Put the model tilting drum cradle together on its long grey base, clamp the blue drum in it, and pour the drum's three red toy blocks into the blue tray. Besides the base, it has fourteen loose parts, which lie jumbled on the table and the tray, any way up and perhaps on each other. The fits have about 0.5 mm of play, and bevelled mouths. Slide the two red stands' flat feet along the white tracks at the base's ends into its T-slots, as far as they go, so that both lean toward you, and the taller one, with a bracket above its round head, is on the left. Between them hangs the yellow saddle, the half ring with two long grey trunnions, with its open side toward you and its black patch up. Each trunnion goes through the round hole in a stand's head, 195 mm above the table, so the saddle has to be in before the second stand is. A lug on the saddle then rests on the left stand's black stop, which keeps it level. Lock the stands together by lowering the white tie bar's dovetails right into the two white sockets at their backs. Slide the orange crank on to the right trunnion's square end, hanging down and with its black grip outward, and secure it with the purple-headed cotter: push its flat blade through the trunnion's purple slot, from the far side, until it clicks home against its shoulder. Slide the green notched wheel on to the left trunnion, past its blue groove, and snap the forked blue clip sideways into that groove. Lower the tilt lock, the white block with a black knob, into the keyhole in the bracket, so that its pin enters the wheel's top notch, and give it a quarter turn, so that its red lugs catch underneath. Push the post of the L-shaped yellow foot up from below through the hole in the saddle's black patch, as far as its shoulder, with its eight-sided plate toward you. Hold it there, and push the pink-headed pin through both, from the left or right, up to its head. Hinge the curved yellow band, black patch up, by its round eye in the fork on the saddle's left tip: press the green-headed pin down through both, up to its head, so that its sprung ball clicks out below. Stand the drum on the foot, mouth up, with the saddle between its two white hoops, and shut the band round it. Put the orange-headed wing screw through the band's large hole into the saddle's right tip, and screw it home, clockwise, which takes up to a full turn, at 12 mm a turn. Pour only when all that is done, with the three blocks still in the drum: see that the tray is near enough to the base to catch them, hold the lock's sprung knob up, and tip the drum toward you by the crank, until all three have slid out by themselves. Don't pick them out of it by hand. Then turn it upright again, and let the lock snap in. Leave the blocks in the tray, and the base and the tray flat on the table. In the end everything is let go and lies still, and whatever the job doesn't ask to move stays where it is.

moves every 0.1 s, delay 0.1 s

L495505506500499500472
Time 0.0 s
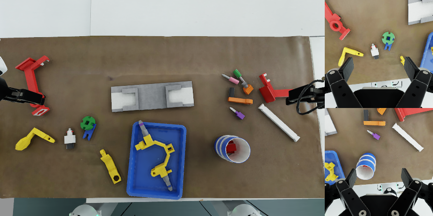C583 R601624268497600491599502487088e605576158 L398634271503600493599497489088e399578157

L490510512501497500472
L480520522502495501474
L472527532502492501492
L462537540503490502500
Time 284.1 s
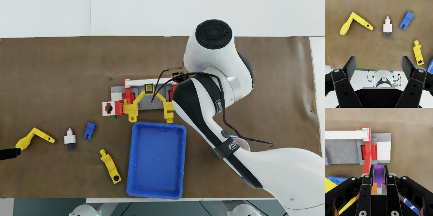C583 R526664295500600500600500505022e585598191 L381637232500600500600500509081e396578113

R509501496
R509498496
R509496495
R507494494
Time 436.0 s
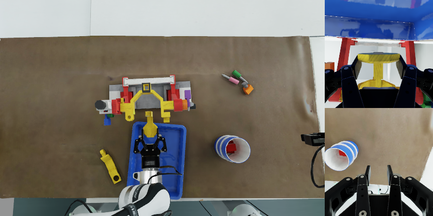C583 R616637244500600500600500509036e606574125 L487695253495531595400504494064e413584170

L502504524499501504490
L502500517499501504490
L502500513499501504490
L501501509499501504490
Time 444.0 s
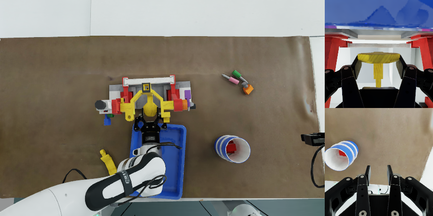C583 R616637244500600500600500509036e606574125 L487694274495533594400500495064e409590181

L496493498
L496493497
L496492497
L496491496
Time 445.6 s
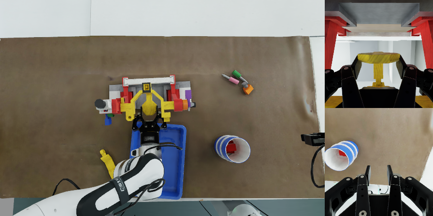C583 R616637244500600500600500509036e606574125 L487685275495532595400500494064e409586174

L498491498
L498492499
L498493499
L498493499
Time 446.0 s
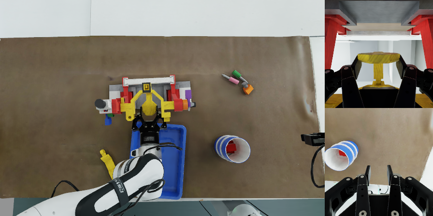C583 R616637244500600500600500509036e606574125 L487684275495532595400500495064e409585173

L498493499
L498493499
L498495500
L498497500
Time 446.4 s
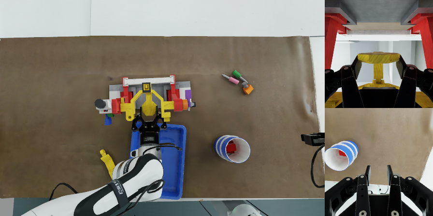C583 R616637244500600500600500509036e606574125 L487683274495533594400500495064e409584172

L500500500
hold
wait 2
L499498502505500500490
L498496505511500500490
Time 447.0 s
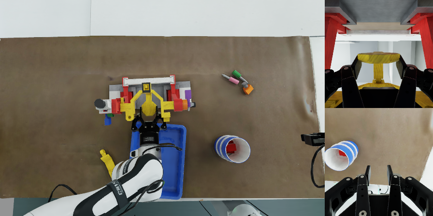C583 R616637244500600500600500509036e606574125 L486683274495533594400500494064e410584171

L501494505511500500490
L504492506511500499490
L503492508507500498490
L502491509504500498490
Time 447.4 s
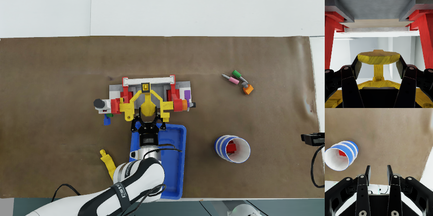C583 R616637244500600500600500509036e606574125 L485683274494528596400498494064e410584171

L503490510505500498490
L504489512506500498490
L504488513505500498490
L503488513504500498490
L503488513504500498490
L503488513504500498490
L503488513504500498490
L503488513504500498490
L503488513504500498490
L503489512504500498490
L502489511503500498490
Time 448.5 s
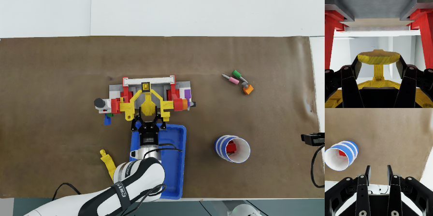C583 R616637244500600500600500509036e606574125 L486682274494527596400498495064e410585172

L502489511503500498490
L502489511503500498490
L501493507503500498490
L501498504503500498490
L500498504503500498490
L502496504504499498490
L504494504505499499490
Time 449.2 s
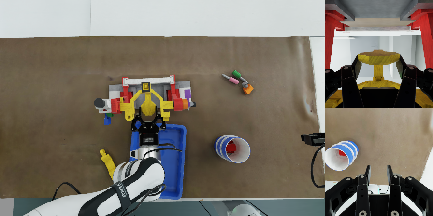C583 R616637244500600500600500509036e606574125 L486683275495527596400499495064e410585172

L502493505504499499490
L500491506502499498490
L502490508503500498490
L504489509504500498490
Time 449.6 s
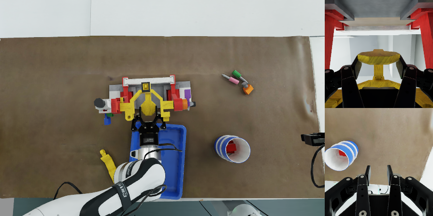C583 R616637244500600500600500509036e606574125 L486683275494526596400499495064e410585173

L503489510503500498490
L502488511502500498490
L502488511
L502488511
L502488511
L501488511
L501488511
L501488511
L501488511
L501488511
L499493507
L498498503504500499490
L502496504506500499490
L506494504507499499490
L502492504505499499490
L499492505502499499490
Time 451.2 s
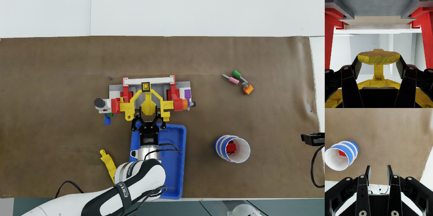C583 R616637244500600500600500509036e606574125 L486682275494523597400499495064e410585173

L498492505500500498490
L500491506501500498490
L503490507503500499490
L505490508504500499490
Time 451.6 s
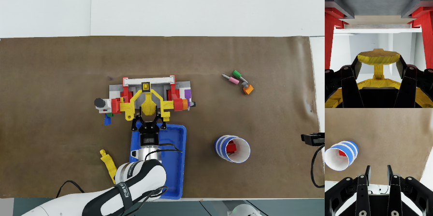C583 R616637244500600500600500509036e606574125 L486682275494523597400499494064e410586174

L503489509502500499490
L501489510500500499490
L501489510
L501489510
L500490508
L500492506
L500492506
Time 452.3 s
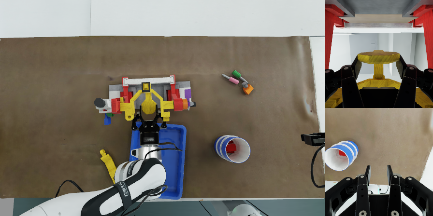C583 R616637244500600500600500509036e606574125 L486682276495523597400500494064e410586174

L500492505
L500492505
L500492505
L500495504
L500498502
L500499501
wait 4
R498507507501497501491
R495514515502493501491
R491526530504487502491
R487537542504481503500
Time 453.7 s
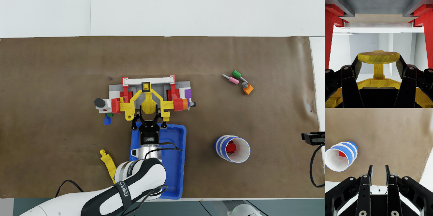C583 R615638246500600501599500512027e606574127 L486681276495523597400500494064e410586174

R484548555505476505500
R481556564505472506500
R479560570506470507500
R478562573506469507500
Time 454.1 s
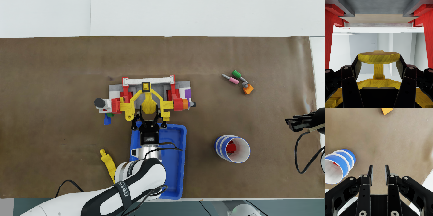C583 R611651260497600507593501536027e607574137 L486681276495523597400500494064e410586174

R478560574507469507500
R479557577507469507500
R480553576507470506500
R481550575507471505500
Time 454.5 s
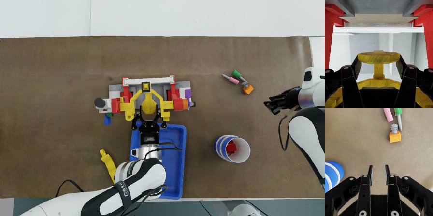C583 R605671279488599511577503563027e607576156 L486681276495523597400500494064e410586174

R482545568506474505500
R483541563506477505500
R484535552505482504500
R485531544504485504500
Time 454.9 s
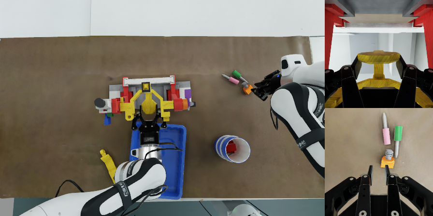C583 R600685296481598512558501581027e605583175 L486681276495523597400500494064e410586174

R487525533503490503500
R489521525503493503500
R492516519503496503500
R493512515502497503500
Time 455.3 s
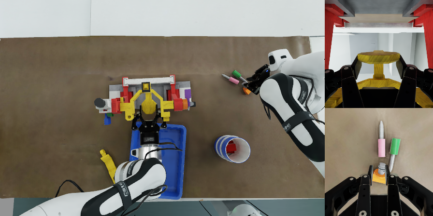C583 R597694303480597511550500587027e604588184 L486681276495523597400500494064e410586174

R494508512502498503500
R495505512502498503500
R495503511502498503500
R496501511502499503500
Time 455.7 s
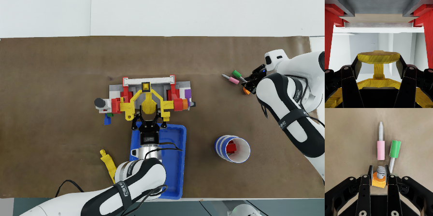C583 R597697304480597511549500587027e604590186 L486681276495523597400500494064e410586174

R496501510502499503500
R496500510502499503500
R496501510502499504500
R496501510502499504500
R498501508501499503500
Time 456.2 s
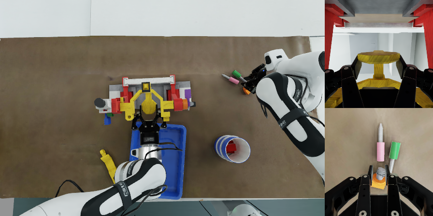C583 R596697305479597512549500587027e604590186 L486681276495523597400500494064e410586174

R499501506
R499501503
hold
hold
